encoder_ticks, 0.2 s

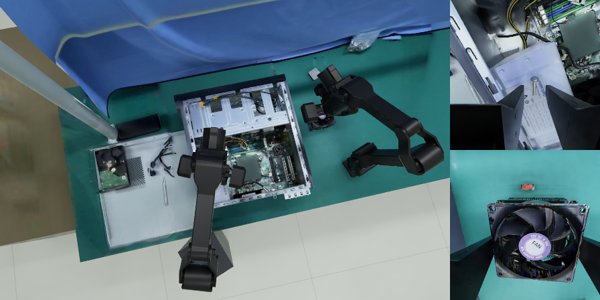R joints 0 79 46 -57 -6 19, 211 -293 55, 2 10 -100, -32 -94 -10, 78. L joints -37 91 87 -84 0 6, 225 143 175, 3 -2 -100, -69 -73 -1, 23. Camera 134 168 1140, 13 -10 -99, -52 -85 1
2052,2942,2577,1403,1984,2267,78,1625,3085,3037,1094,2044,2119,23

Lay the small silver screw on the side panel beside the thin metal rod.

2052,2942,2577,1403,1984,2267,37,1625,3093,3034,1096,2045,2120,22
